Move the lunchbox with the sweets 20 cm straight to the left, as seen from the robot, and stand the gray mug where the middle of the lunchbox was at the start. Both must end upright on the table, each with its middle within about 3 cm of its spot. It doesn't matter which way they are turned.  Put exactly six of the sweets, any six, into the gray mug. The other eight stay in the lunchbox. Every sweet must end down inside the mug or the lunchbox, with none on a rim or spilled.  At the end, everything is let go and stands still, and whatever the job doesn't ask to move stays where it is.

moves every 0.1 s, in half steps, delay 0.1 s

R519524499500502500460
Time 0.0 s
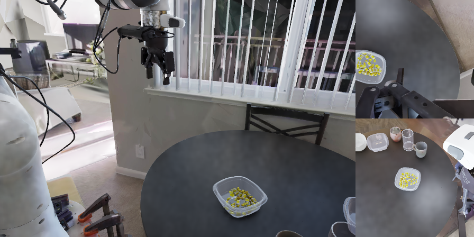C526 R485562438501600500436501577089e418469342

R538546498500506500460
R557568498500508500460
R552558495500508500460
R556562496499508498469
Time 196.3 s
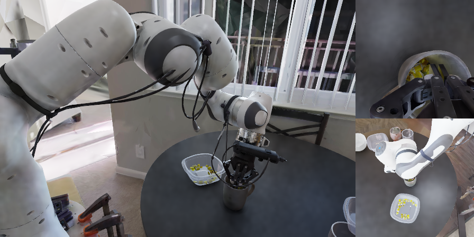C526 R554650413477593470403481518006e491521371

R512434515502500499513
R512406519504500499500
R505386519515500490500
R497376520526498484500
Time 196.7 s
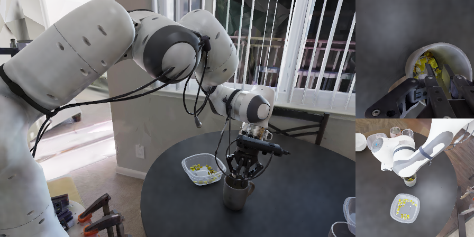C526 R558644415480594472403484516019e490518371

R483376517535498480500
R467378508539498479500
R453378501536498482500
R445376497532500483500
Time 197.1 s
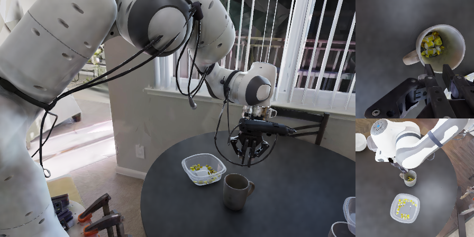C526 R563627422494599488401495512019e485505365

R446410493522500490500
R448446488511500496500
R454476485506502500500
R462494489506502504500
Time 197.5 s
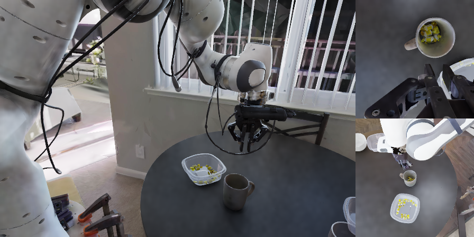C526 R561614422501600497401502511019e477493359

R469500491504502505500
R473496491504502505500
R476494494504502505500
R477492496505502502500
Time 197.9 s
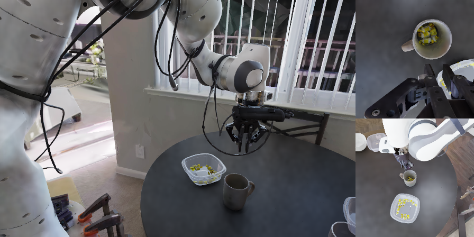C526 R559615422501600497401501511019e476492359

R477492496505502502500
R476494494503502503500
R476492494504502505500
R476492494504502505500
R476492494504502505500
R476492494504504505500
R474492495504504505500
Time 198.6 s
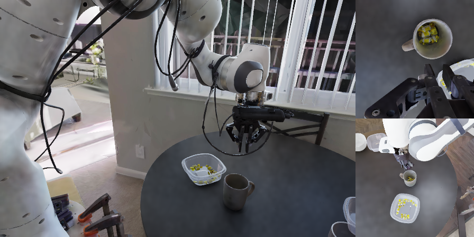C526 R559615422501600498401501511019e476492359

R478492493
R481492494
R481492494
R481492494
R481492494
R481492494
R483492494
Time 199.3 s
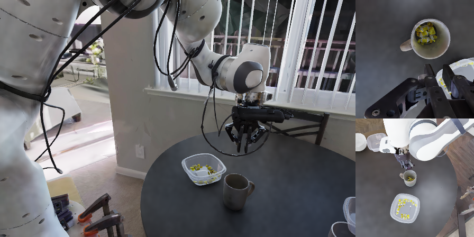C526 R558615422500600498401500512019e476492359

R485492495
R490494495
R493496498
R496498500
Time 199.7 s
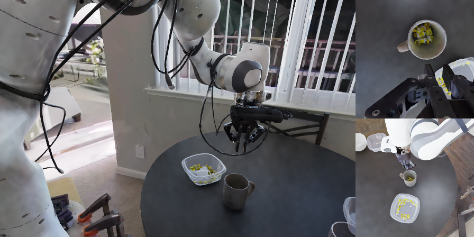C526 R557614421499600499401499512019e475491358

R496498500
hold
hold
hold
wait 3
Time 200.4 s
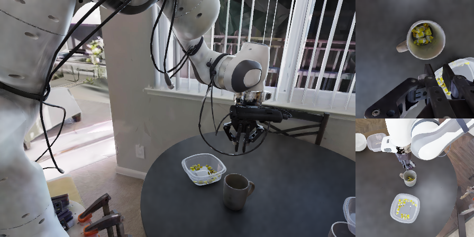C526 R557614421499600499401499512019e475491358

hold
hold
hold
hold
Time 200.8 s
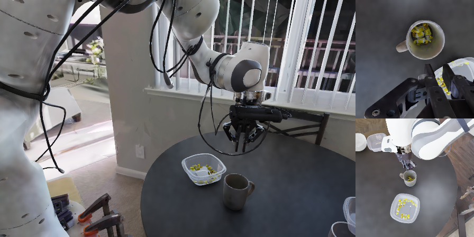C526 R556614421499600499401499512019e474490358

hold
hold
hold
hold
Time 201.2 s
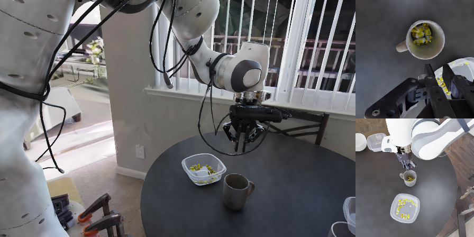C526 R556614421499600499401499512019e474490358

hold
hold
hold
hold
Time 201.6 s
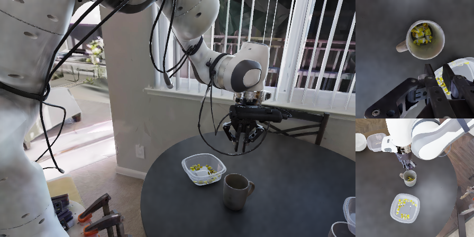C526 R556614421499600499401499512019e474490358

hold
hold
hold
hold
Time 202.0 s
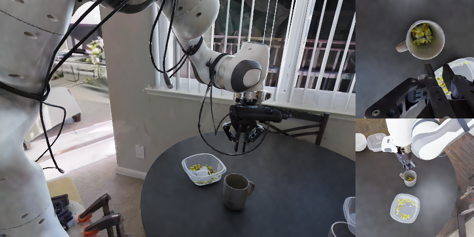C526 R556614421499600499401499512019e474490358

done
